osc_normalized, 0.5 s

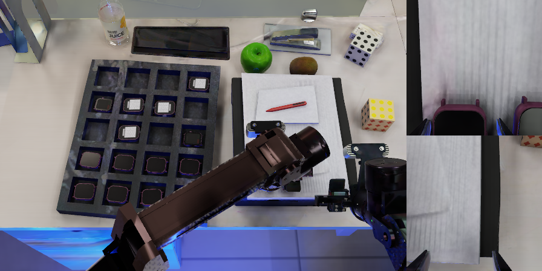R 279 -282 124, 58 2 -81, 1 -100 -1, 49. L 311 -118 89, 29 2 -96, 0 -100 -2, 50. Camera 1 0 914, 45 0 -90, 0 -100 -1

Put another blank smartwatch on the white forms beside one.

[-0.003, -0.004, -0.003, 0.004, -0.001, 0.001, -0.12, -0.004, 0.002, 0.053, -0.022, -0.012, -0.011, -0.12]
